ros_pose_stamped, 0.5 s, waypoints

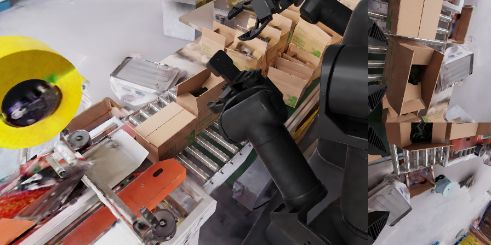R 480 -254 275, 59 57 -57, 80 -37 46, 83. L 344 26 215, 63 -32 -71, -9 -94 34, 61. Camera 42 565 779, 42 -52 -74, -78 -63 0
right_pose: {position: {x: 0.4797, y: -0.2539, z: 0.2753}, orientation: {x: -0.688, y: -0.560, z: -0.460, w: 0.037}}
right_gripper: {position: 0.0834}
left_pose: {position: {x: 0.3441, y: 0.0256, z: 0.2151}, orientation: {x: 0.923, y: 0.019, z: 0.340, w: 0.178}}
left_gripper: {position: 0.0610}

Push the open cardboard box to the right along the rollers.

right_pose: {position: {x: 0.4799, y: -0.2503, z: 0.2747}, orientation: {x: -0.681, y: -0.572, z: -0.457, w: 0.034}}
right_gripper: {position: 0.0825}
left_pose: {position: {x: 0.3374, y: 0.0183, z: 0.2090}, orientation: {x: 0.927, y: 0.017, z: 0.329, w: 0.180}}
left_gripper: {position: 0.0604}
